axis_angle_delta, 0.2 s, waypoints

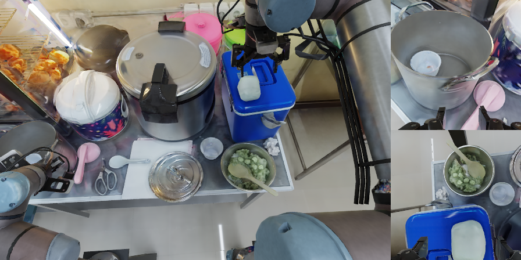R 516 -232 424, -4 -19 -98, 8 98 -19, 87. L 332 468 198, 46 33 -83, 63 -78 4, 46. Camera 76 -23 874, 49 -2 -87, -6 -100 -1

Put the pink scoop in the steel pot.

right position: 0.0 0.0 0.0; rotation: -0.01 0.56 0.83 0.1; gripper: 8.8
left position: 0.3 -2.5 -6.4; rotation: 0.15 0.10 -0.98 28.3; gripper: 4.6
